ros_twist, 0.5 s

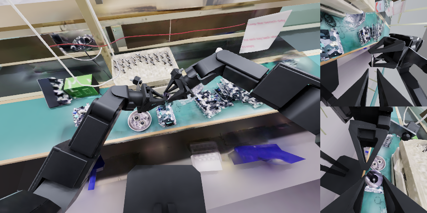R 507 -7 237, -23 77 -59, 94 33 6, 38. L 478 18 249, 21 -88 -41, 10 -40 91, 18. Base. Camera 219 24 647, 50 1 -87, 0 -100 -1

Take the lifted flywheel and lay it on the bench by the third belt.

right_twist: {linear: {x: 0.034, y: -0.078, z: -0.086}, angular: {x: -0.28, y: 0.06, z: -0.67}}
right_gripper: {position: 0.028}
left_twist: {linear: {x: -0.038, y: 0.140, z: 0.017}, angular: {x: 0.44, y: -0.20, z: 0.31}}
left_gripper: {position: 0.019}
cmd_vel: {linear: {x: 0.000, y: 0.000}, angular: {z: 0.000}}
